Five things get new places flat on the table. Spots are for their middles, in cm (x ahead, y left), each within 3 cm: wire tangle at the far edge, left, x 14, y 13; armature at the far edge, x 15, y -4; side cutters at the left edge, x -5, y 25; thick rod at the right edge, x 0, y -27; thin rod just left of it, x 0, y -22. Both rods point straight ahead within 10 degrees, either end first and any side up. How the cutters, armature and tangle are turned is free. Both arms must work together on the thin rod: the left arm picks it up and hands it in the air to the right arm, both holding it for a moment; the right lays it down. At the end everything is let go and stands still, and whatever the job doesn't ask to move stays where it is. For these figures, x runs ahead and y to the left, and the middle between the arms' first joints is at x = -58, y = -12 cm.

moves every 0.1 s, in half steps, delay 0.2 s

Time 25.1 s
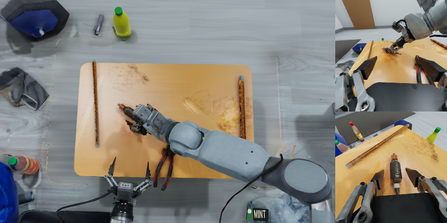C577 R462838323442571540557500583061e582746258 L467814284511526596599502488102e446792121

R501498502500500500460
R500498500500500500470
R500498500500500500469
R500498500500500500469
R500484500
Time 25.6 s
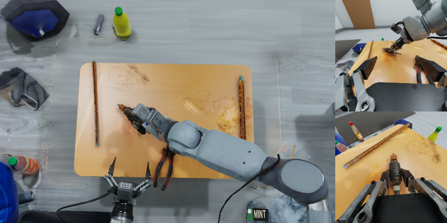C577 R462839324442571540556500583032e581747258 L467814284511526596599502488102e446792121

R500468500
R497440503e520488501
R493420505e522482502
R489442505
R490472502
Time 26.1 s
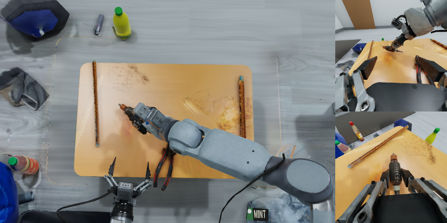C577 R463833323443572540556499583032e583745258 L467814284511526596599502488102e446792121

R496494502
R496494502
R497494503
R497494503
R497494503
R497494503
R498496501
hold
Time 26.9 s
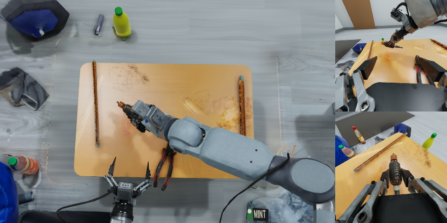C577 R462829323442571540556500583032e584744259 L467814284511526596599502488102e446792121

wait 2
R518490518500502500490
R539482538500506500490
R554480554502508499490
R556484553502508499490
R554488547500506500490
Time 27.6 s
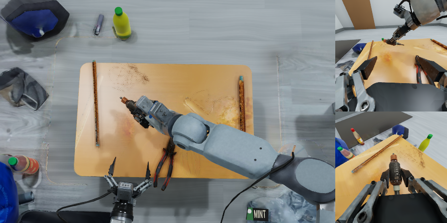C577 R466826328443571541558500581032e586742259 L467814284511526596599502488102e446792121

R554490549500506500490
R556492553499508498490
R556496553499508498490
R556498553500508500490
R559502554502508499490
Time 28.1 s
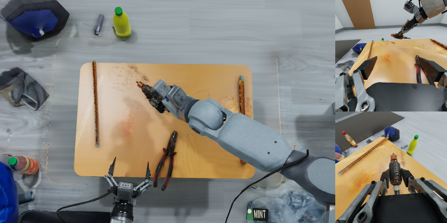C577 R478823339445571544562500578032e591740258 L467814284511526596599502488102e446792121

R558508552501508497490
R557510550499506498490
R557522550499506498490
R557530550501508497490
R537526528499506498490
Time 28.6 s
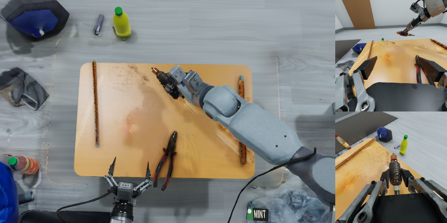C577 R491823352447571547567500575032e593739258 L467814284511526596599502488102e446792121

R520534511500504500490
R513540510
R516546507497504499490
R514532507
R506524504
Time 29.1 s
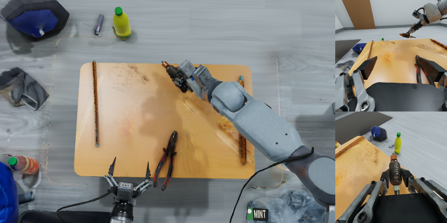C577 R498830359449570550570499572032e592743257 L467814284511526596599502488102e446792121

R504526500
R504526498
R504524498
R504520498
R504522498
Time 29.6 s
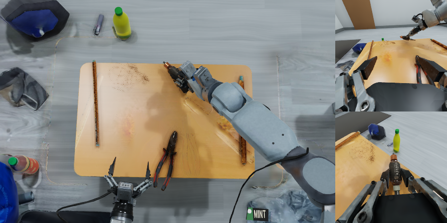C577 R499835360450570550571500571032e590745257 L467814284511526596599502488102e446792121

R504522498
R503516497
R503510497499502498520
R502506499499502498520
R500506496499500498518
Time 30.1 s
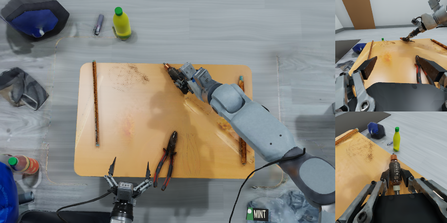C577 R500838360450570550571500571032e589747257 L467814284511526596599502488102e446792121

R502508495499500498505
R502510495
R505508496
R503508497
R504506498
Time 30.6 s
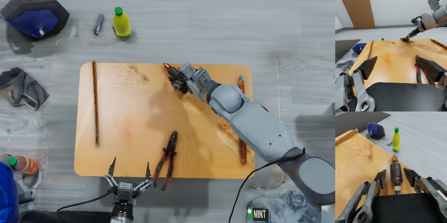C577 R499838360451570551571499570051e589747257 L467814284511526596599502488102e446792121

R502504499
hold
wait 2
R505474496 L482506520487498499500
R509448490 L466510540472494500500
R508430488495504504500 L455494555473492502495
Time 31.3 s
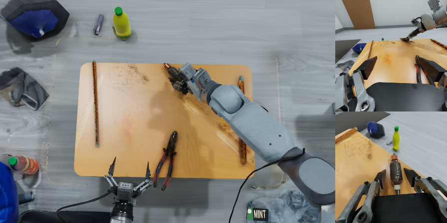C577 R500838359451571551571499570051e590747257 L466816284511529595599501488102e444793123

R504430483490510508500 L458494556475494502495e454542605
R510440470485518510500 L455498555473494502484e335482630
R515448457479522513500 L455502555471494503486
R516458448477522513500 L452512552465494505479e289390665
R517462446477524513500 L445514555464494506485e333380669
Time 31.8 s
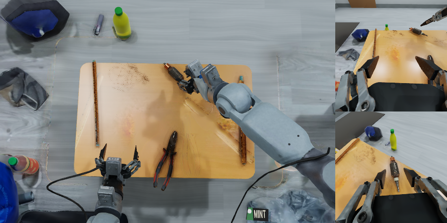C577 R505825354454574549579509561051e600741256 L457818296506552585600497494090e428797147

R518468443477524513500 L440514559462492507478e378380662
R517474441477524513500e544478482 L436508560466492507485e420390644
R520476442477524513495e543474483 L442506560470494506479
R526476446479524511495 L447512556469492504485
R525478449481522512494 L450512553474492504486
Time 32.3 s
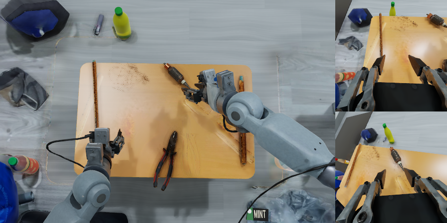C577 R511819342456579543588529538051e612739251 L447822306503575566600497500062e395773181

R515478457485518510500 L453510545478494505492e490406586
R511484463486516508500 L462510535480496504500e497416572
R503488480493508505500e511484495 L471502525491496504500
R502490484495506504500e511482495 L478504520493496503500
R508490484493508505500 L488510513489498500500
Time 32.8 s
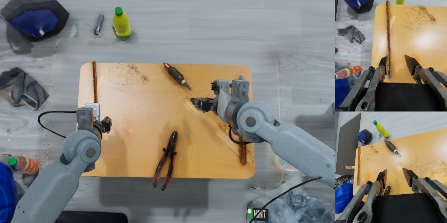C577 R518815330457582538590541513044e621737246 L437826317499589546600499505043e391750206

R509492485493508505500 L486506519492498501500
R506492487495506504500 L484504515493498503500
R504490488495506504500 L489506511492498501500e508460529
R504490488494506502500 L488504513494498500500
R504490490494506502500 L484504515494498502500
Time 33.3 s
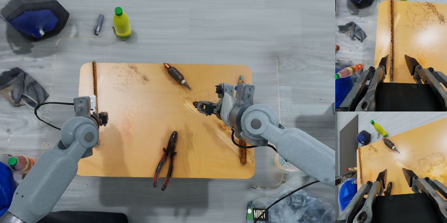C577 R520814326457583536589545505044e624735245 L435828320497592538600500507043e393741214

R501490491497504503500 L489504511494500500500
R501490497 L494500507
R498494501e503510497 L493498503
R498494501e501510497
R498496501
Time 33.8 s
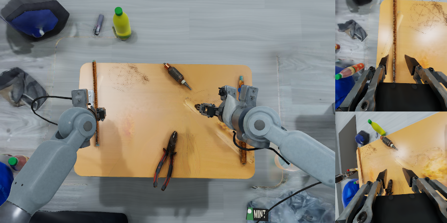C577 R521813323457583534589546500044e626735244 L433829323497594534600500508043e394734219

R499496503
R498496501
hold
hold
hold
hold
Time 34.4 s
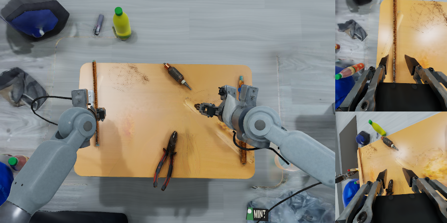C577 R521813324456583534589546500044e626736243 L433829323497594534600500508043e394734219

hold
L494518502
L489536505
L486548503
L491546504e511496517
L495536504e509488518
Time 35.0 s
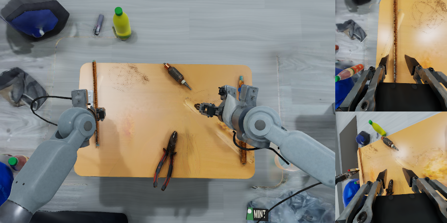C577 R521812324456583534589546500044e626736243 L432833324497594535600500507043e395735220

L493526503
L493512505501498502460
L496506502501498502460
L497504499500500500470
L499504498500500500489
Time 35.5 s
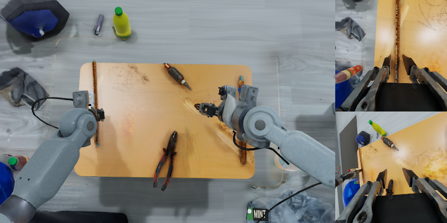C577 R521812324456583534589546500044e626736243 L431840325497594535600500508021e397735223

L498504496500500500489
L497504497500500500489
L498488496
L498472496
L501444502e495464498
L504424509e495454498
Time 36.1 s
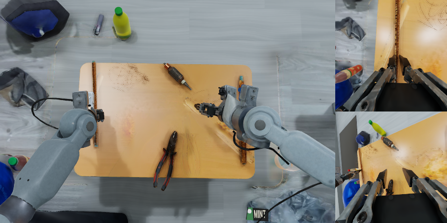C577 R521812324456583534589546500044e626736243 L431839324497594534600500508012e396735222

L500446511
L500480506
hold
L499496503
L499496503
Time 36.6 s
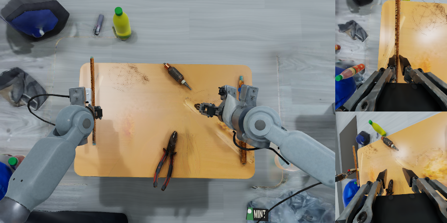C577 R521812324456583534589546500044e626736243 L431829324497594534600500508012e395729222

L499496503
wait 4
L503526501
L500554500
L500562494
L498554494
L500528500498498501517e510494515
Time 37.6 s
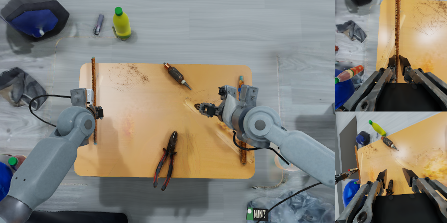C577 R521812324456583534589546500044e626736243 L431835325497594535600500507012e396730223

L498512496498498501517e506490510
L500500500500500500514
L500500500
hold
hold
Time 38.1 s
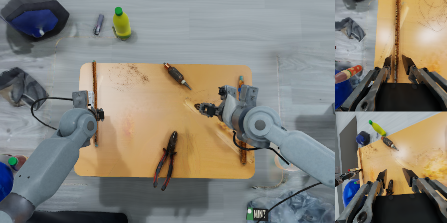C577 R521812324456583534589546500044e626736243 L431839325497594535600500508028e397730224

L501504497
L501504497
L501508497
L501514497
L498518496
L498518496
L499512498500498500472e506486510
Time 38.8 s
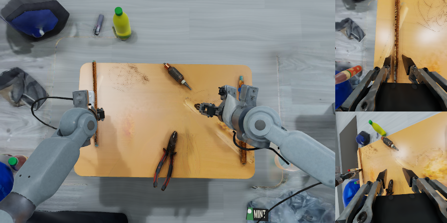C577 R521812324456583534589546500044e626736243 L431840325497594535600500508028e398730225

L500506500500498500472e506484510
L498500501499500503483
L498500501500500500487
L498500501500500500487
L497500499500500500487
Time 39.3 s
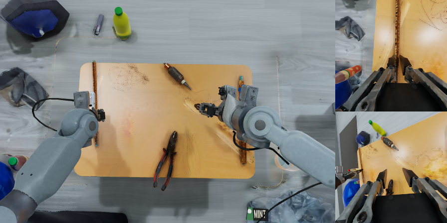C577 R521812324456583534589546500044e626736243 L431842325497594534600500508014e399729226

L497484499
L498470501
L502446504
L503428503
L504450505
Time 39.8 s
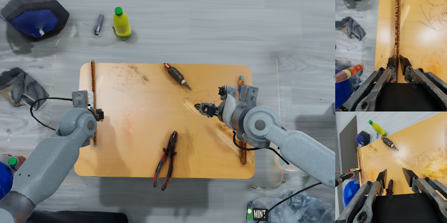C577 R521812324456583534589546500044e626736243 L430838324497594534600501508014e398727225

L505482507e501484502
Le504490505
hold
L503496503
L503498503
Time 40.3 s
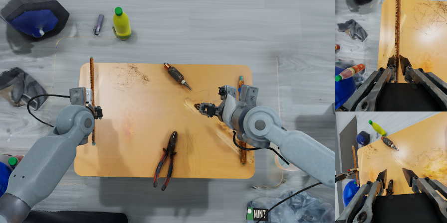C577 R521812324456583534589546500044e626736243 L431831324497594534600501508014e397723224

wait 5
L526490496500500494490
L553480492502502488490
L565474491501502487490
L566476488501502487490
L565478491501504487490
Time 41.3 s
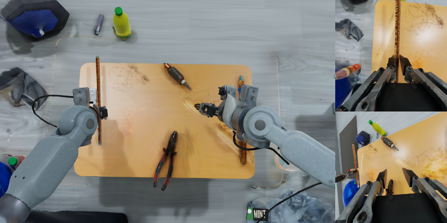C577 R521812324456583534589546500044e626736243 L436829324501594535600496508014e397723224

L569480489501504487490e503484503
L567484490501502487490e505484507
L570488487501504487490
L568492487500504485490
L573494488500502485490
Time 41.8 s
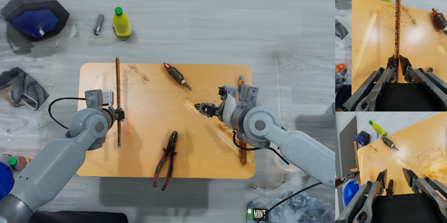C577 R521812324456583534589546500044e626736243 L455823321515592535598482506014e397721224

L572498486501502487490
L573500483499504487490
L571502484498504486490
L571502489500504485490
L570502487500502485490
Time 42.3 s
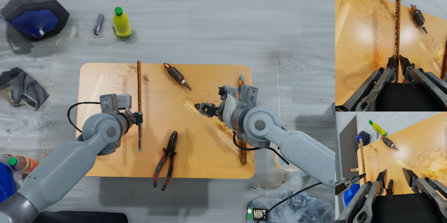C577 R521812324456583534589546500044e626736243 L474822319527589535595469504014e399722226

L571502484500502485490
L571502484501504487490
L571502484499504487490
L574502485498502486490
L572502486500502485490e508536510
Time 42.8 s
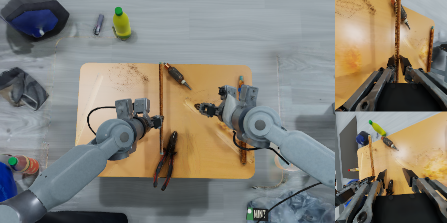C577 R521812324456583534589546500044e626736243 L490822316538585536591458502014e401724229

L540502488499502492490e503532501
L537502489499502492490
L543500493501502491490
L546504490501502491490
L525502492
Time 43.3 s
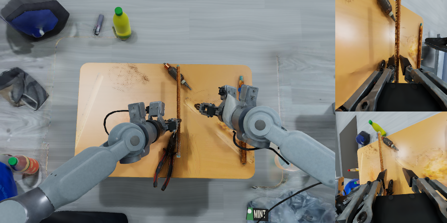C577 R521812324456583534589546500044e626736243 L505821314548580535586448500014e403730232

L519502494
L522500495499500498490e503520503
L525500492498502496490e503524501
L519502492
L516502496
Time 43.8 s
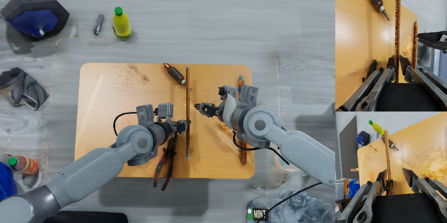C577 R521812324456583534589546500044e626736243 L512821313552578535584445499014e405732234

L516502498501500497490
L516502496
L515502494
L509500496
L503500497e498512496
